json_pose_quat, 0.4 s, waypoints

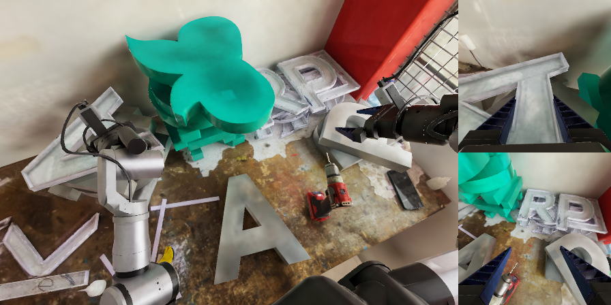R 362 -498 307, 77 8 -64, 10 -100 0, 103. L 740 140 284, 88 15 -45, 17 -99 -1, 70. Camera 225 23 840, 40 -25 -88, -54 -84 0
{"right": {"position": [0.362, -0.498, 0.307], "rotation": [0.021, -0.904, -0.044, -0.425], "gripper": 0.103}, "left": {"position": [0.740, 0.140, 0.284], "rotation": [0.047, -0.847, -0.071, -0.524], "gripper": 0.070}}

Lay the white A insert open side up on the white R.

{"left": {"position": [0.742, 0.142, 0.290], "rotation": [0.047, -0.845, -0.069, -0.528], "gripper": 0.030}}
